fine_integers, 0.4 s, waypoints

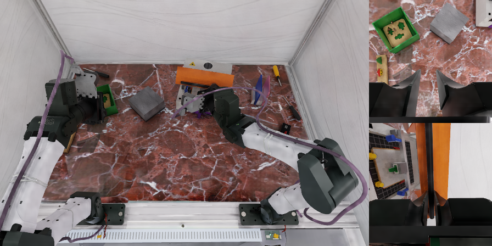R 410 -109 220, 91 32 -27, 31 -8 95, 10. L 295 280 232, 77 -14 -62, -17 -98 0, 28. Camera -120 2 857, 51 -1 -86, 0 -100 1
41012,-10932,21960,13691,16136,13800,1015,29460,27974,23170,27506,-2399,13345,2773

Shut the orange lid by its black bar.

39033,-10507,14304,13736,15932,14203,284,29453,27970,23157,27511,-2384,13356,2810
